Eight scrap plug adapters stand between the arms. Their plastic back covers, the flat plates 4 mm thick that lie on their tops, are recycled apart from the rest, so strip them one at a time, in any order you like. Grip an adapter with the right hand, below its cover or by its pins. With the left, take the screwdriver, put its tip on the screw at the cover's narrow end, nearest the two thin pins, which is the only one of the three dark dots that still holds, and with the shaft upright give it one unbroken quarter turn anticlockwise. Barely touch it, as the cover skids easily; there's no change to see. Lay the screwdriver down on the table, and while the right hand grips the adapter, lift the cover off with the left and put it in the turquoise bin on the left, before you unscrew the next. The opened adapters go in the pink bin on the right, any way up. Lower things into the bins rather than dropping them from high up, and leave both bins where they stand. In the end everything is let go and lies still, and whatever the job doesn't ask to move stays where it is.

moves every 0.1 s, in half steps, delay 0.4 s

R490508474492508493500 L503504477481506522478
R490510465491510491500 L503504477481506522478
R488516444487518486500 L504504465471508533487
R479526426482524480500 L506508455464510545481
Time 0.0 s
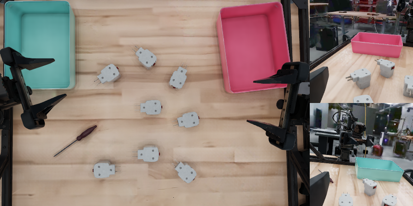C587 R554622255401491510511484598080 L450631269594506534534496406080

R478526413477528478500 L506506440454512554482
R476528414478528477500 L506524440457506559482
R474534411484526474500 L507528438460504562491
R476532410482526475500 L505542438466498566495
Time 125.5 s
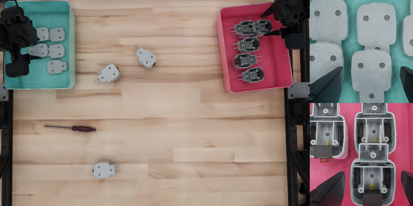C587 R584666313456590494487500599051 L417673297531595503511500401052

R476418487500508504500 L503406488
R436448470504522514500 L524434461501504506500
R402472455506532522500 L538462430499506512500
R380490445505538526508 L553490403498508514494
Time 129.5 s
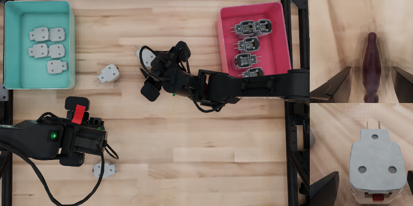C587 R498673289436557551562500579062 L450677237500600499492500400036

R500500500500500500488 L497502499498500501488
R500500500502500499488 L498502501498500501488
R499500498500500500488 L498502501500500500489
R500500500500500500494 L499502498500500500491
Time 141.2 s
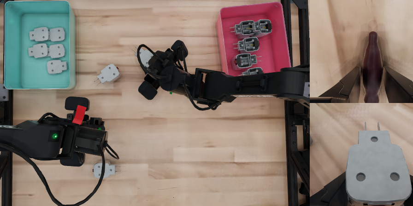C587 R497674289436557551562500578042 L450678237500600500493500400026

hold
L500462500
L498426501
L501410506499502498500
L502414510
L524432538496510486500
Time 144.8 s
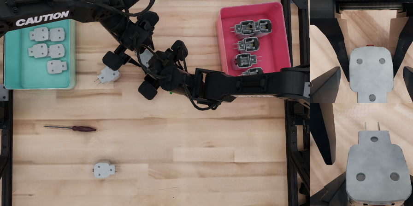C587 R497674289436557551562500578042 L498666289550576459437500422058

L500500500500500500488
L500500500500500500488
L500500500500500500488
L500500500500500500488
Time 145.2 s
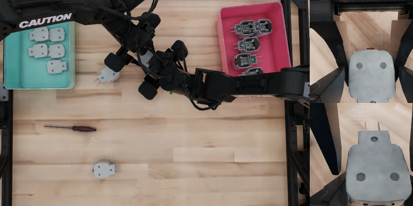C587 R497674289436557551562500578042 L499667288550576459437500422047

L500500500500500500494
L500500500500500500494
L500500500500500500494
L500500500500500500504
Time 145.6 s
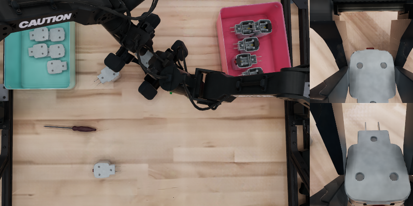C587 R497674289436557551562500578042 L499667288550576459437500422041

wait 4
L500490500
L500480500
L498464501
L495456502
L474442516
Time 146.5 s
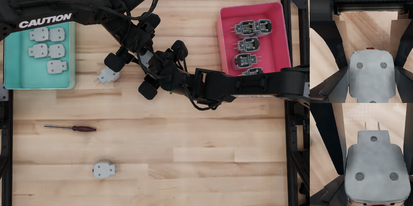C587 R497674289436557551562500578042 L499667288550576459437500422041

L457434526500498500500
L423450520501486506500
L400472506503476512500
R510476493 L381494495504466518500
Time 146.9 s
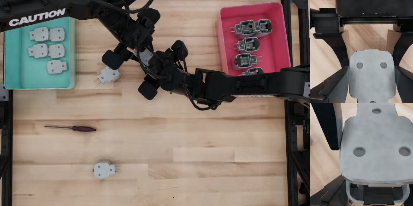C587 R497674289436557551562500578042 L497658290550577460437500422041

R518450485 L372502490505462520500
R527434481 L367506488505460520500
R528430479 L366506486506460517500
R541420475 L365506485504460518500
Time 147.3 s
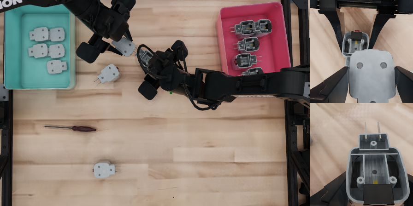C587 R498674289436557551562500579042 L482650292550580466446498416041

R551410472499498498500 L366506486505460520500
R573428486498488492500 L366504486505460520500
R591454502498480486500 L366504486505460520500
R613484521495470480500 L382516488506464517500
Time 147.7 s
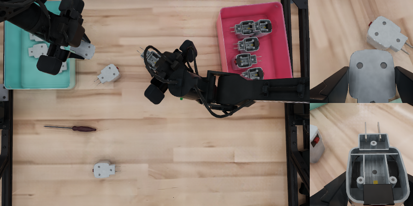C587 R503661285435557551562500579042 L455650290546587483472496404041

R623496529494466478500 L400530488505470515500
R628504534495462476500 L438554493502482510500
R627504532495462476500 L466574498500492504500
R627502532494462477500 L488578499
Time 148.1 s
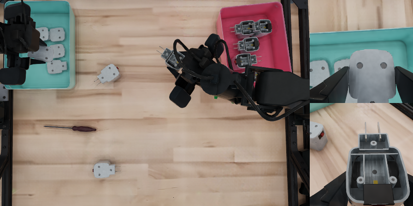C587 R521648284435563542552497585042 L426651287535594499503498400041

R629502531493462475500 L496574502
R627500532494462477500 L502558499
R628500534495462476500 L501546497
R625502533495462476500 L500522500
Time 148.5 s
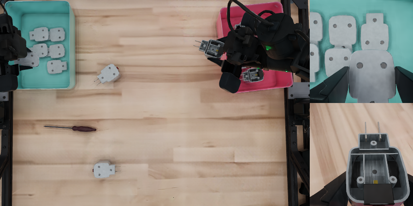C587 R547649291439576522527495596042 L417664286531595503511500401041

R621504535496462477500 L500508500
R586530524495474485500
R551556516498486490500
R520568506498494496500
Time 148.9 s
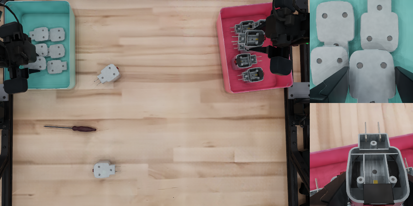C587 R573649297450586503500497600042 L417673286531595503511500401041

R508564503
R501552502
R500540500
R500520500
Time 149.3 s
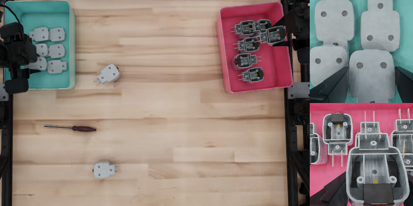C587 R585656301456590494487500599042 L417673286531595503511500401041

R501506502
hold
hold
R500500500500502500514 L499500498500500500514
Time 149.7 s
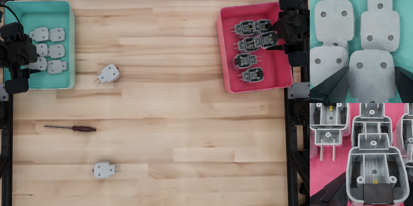C587 R586666301456590494486500599042 L417673286531595503511500401041

R500500500500502500509 L499500498500500500511
R500500500502500499505 L500500500500500500507
hold
hold
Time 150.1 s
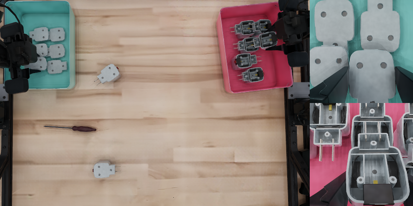C587 R586666301456590494486500599043 L417673286531595503511500401043

hold
R500462500 L500456500
R500424500 L499414498
R490412498498500501500 L503398492
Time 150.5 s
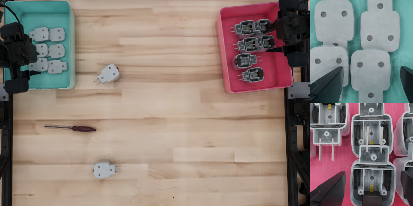C587 R586666301456590494487500599051 L417673286531595503511500401052

R480420496499498503500 L505406487501500502500
R440446490497492508500 L529436458502504508500
R405470484495488513500 L550466427500506513500
R379486481495484518506 L565492402499508516494
R372492479493484519506 L573500394499510518494
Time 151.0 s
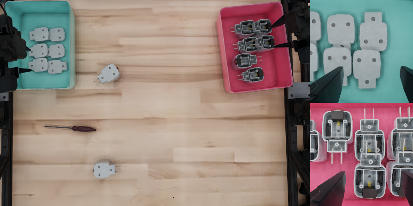C587 R584651301456589494486500599051 L418655285531595503511500401052

R369494478493484519508 L576506386498512519490
R367494479493484519505 L575504389498510519493
R368492481493484519506 L575504389498512519492
R369494478495484518500 L575504389500512520495
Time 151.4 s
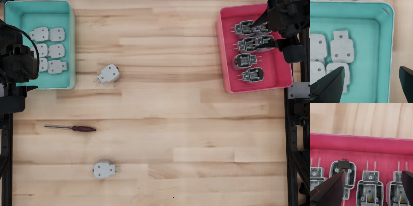C587 R565647298449585487477501597054 L428651270521598501505500400049

R369492478493484519505 L559518412500510515495
R369492478493484519500 L544530434500506513500
R369490478493484519506 L523548468499504507500
R369492478495484518500 L510558489
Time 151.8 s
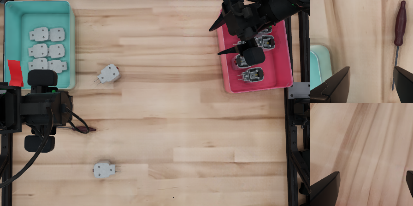C587 R539646294441577477466503594062 L443653248508600499496499400038

R372492479495484518506 L500540500
R374494480495484518500 L500514500
R395508482494486516500
R416522484496490511500
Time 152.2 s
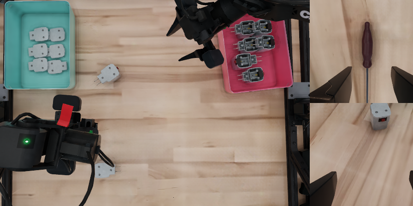C587 R512645290435568467456502590068 L450660236500600499492499400035

R445546486498494505500
R463556491
R476568491
R481570491
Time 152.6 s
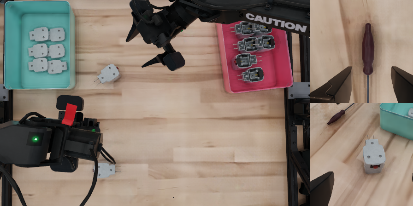C587 R488647286432559457446500584072 L450663236500600499492499400035

R490544493
R497516497
hold
hold
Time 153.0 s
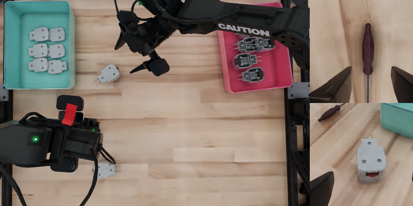C587 R482660284431558456446499584072 L450663236500600499492499400035

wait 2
R487514495499496503500 L502524499
R471532489499492503500 L503546501500498500500
R467540485500490500494 L499556503
R470538483500492500494 L498552501
R473530484500494500493 L500542500
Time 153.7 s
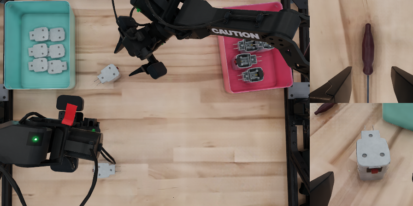C587 R481663283431558456445499584072 L450664236500600499492499400035

R475526483 L500532500
R475522485500500500495 L500520500
R477522484 L498516501
R486512489500500500488 L500510500500498500494
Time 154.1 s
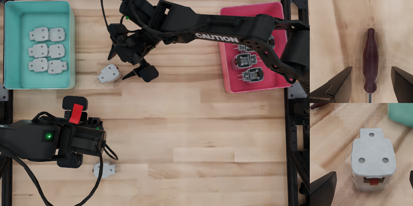C587 R475670280434557452441499581067 L450674237500600499492499400035

R495504494500498500488 L498504501500498500494
R500502500500500500488 L498500501500500500488
R502502499499500498488 L498500501501500502488
R502502499499500498488 L500500500501500502488
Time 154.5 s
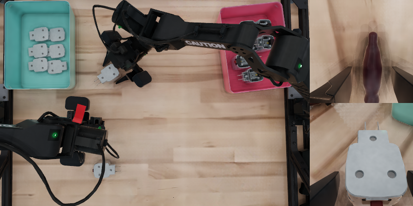C587 R471674277434557451440500580060 L450678237500600499493499400034

R500500500500500500488 L502500499500500500489
R500500500500500500488 L500502500500500500490
R500500500500500500494 L498502501500500500491
R500500500500500500494 L497502499500500500494
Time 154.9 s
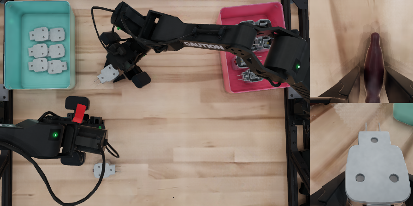C587 R470674277434557451440500580043 L450678237500600499493499400019

R500500500500500500494 L498500501500500500494
R500500500500500500504 L498500501500500500504
hold
hold
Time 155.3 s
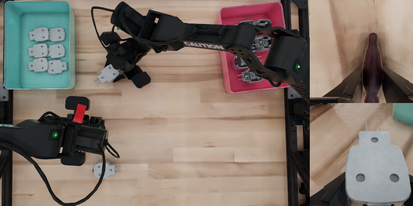C587 R470674277434557451440500580042 L450678237500600499493499400016

hold
L498466501
L498432501
L505412506499500489500
L508412512498502481500
L517414527495504460500
L522412538492508444500
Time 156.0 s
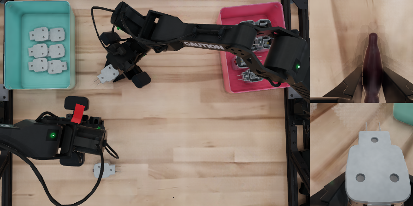C587 R470674277434557451440500580042 L450674237500600500493500400016

L523414545492510435500
L525410546493510431500
L523414546493510431500
L523418546492510433500
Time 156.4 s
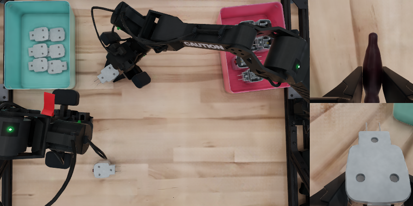C587 R470674277434557451440500580042 L452657241519598497491498400016

L523430546490514439500
L522440547489518441500
L518452544487520447500
L518458544488522450500
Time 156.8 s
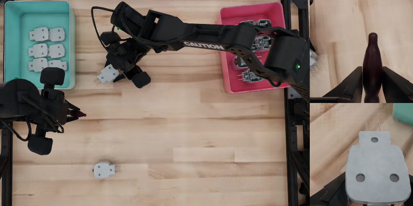C587 R470674277434557451440500580042 L457641250560579488484498401016

L520472544486524456500
L519478546485526456500
L517484543485526458500
L515486544486526460500
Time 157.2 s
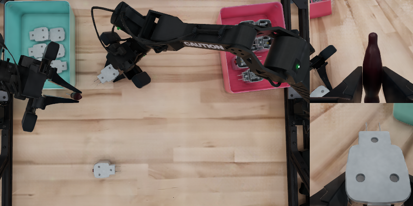C587 R470674277434557451440500580042 L462629260585544471470496405016

L515498537490522467500
L512508532489518472500
L507526516493510484500
L501538506499504494500
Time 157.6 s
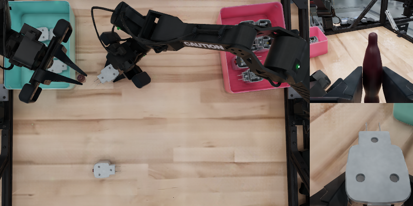C587 R470674277434557451440500580042 L466626268588518455455497411016

L501540502
L501530502
L501512502
hold
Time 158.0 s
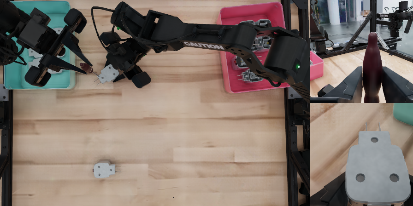C587 R470674277434557451440500580042 L467628273584500445445500416016

hold
hold
L501506502
L502512504
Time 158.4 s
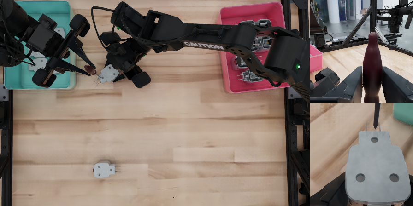C587 R470674277434557451440500580042 L468634273584501445445500416016

L501514502
L500514500
L500506500
hold
hold
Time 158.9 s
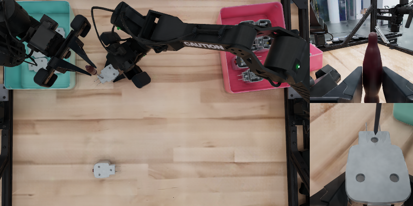C587 R470674277434557451440500580042 L468636273584501445445500416016

hold
hold
L500502500498490501500
L501502502497482499500
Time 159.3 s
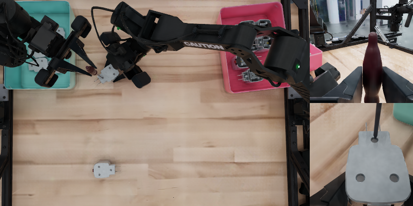C587 R470674277434557451440500580042 L468636273584500445445501416016

L501502502499476498500
L501502502497472499500
L501500502500468500500
L500500500498466501500
L501500502497464499500
L499500503497462499500
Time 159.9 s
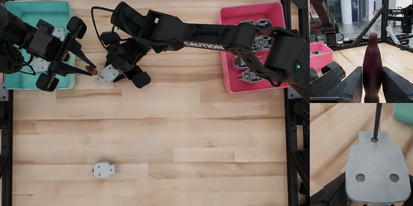C587 R470674277434557451440500580042 L468636274590499456456501410016

L500500504497460499500
L499500503497460499500
L499500503497458499500
L500500504497456499500
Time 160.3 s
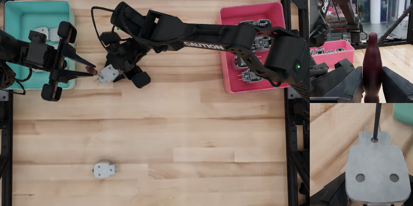C587 R470674277434557451440500580042 L468636274598499479479501402016

L500500504497456499500
L497500503497456499500
L497500503497456499500
L497500503496456500500
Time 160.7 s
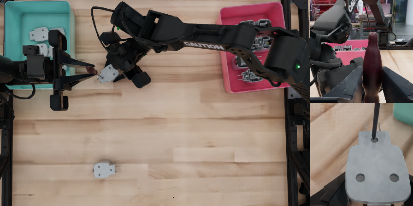C587 R470674277434557451440500580042 L468636274599499512512500401016

L499500503496456500500
L499502503497456499500
L496502502497456499500
L497502503497458499500
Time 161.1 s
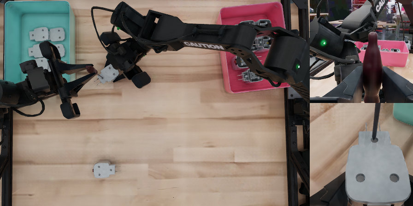C587 R470674277434557451440500580042 L468636275593499537537499407016

L498500501497460499500
L496504502498460501500
L498502501498464501500
L496502502498466501500
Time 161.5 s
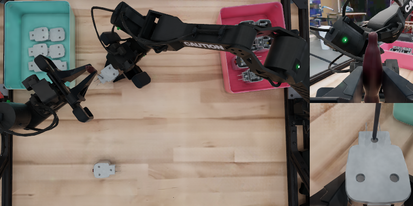C587 R470674277434557451440500580042 L467636275577499564564498423016

L498502501498468501500
L498502501498468501500
L498502501498472501500
L500502500498476501500
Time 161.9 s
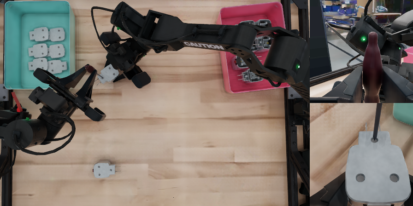C587 R470674277434557451440500580042 L467636276556499583583498444016

L500502500500486500500
hold
hold
hold
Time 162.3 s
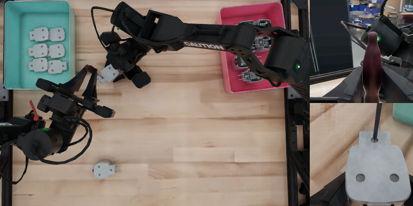C587 R470674277434557451440500580042 L467636276540500592592498460016

hold
hold
L499474498
L499448498499502503500
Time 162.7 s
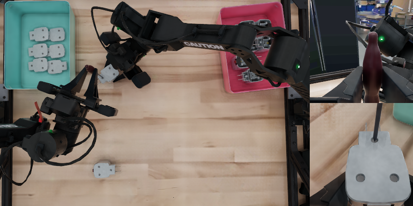C587 R470674277434557451440500580042 L467636276536500593593497464017

L496450486491512509500
L494464477483522512500
L489484466474532516500
L490490458472536520500
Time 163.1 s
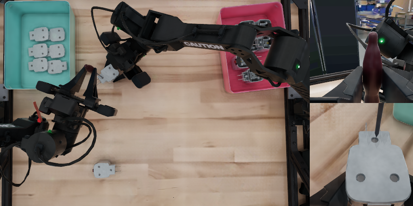C587 R470674277434557451440500580042 L466634276536500593593499464017

L486500454470540525500
L486502451468542526500
L486510449468542530500
L486514449468542532500
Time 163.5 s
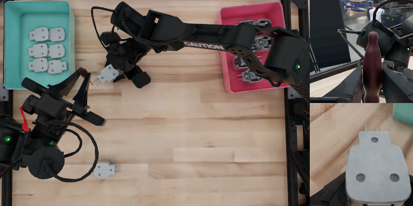C587 R470674277434557451440500580042 L464629270552520583585504447017

L485526452470542536500
L485532452472542539500
L485542452477540546500
L485548452479540549500
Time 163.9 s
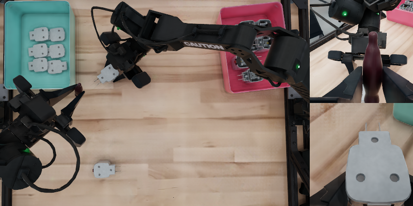C587 R470674277434557451440500580042 L461631261564545562568505427017

L483560453482540552500
L483564453483540554500
L484568455485538558500
L482568456485538558500
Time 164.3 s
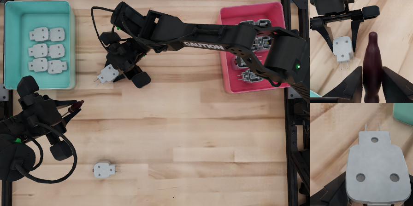C587 R470674277434557451440500580042 L458638252559574534544507410017

L484568459487538552500
L484570461487536548500
L492572473491524533500
L497574484494514520500
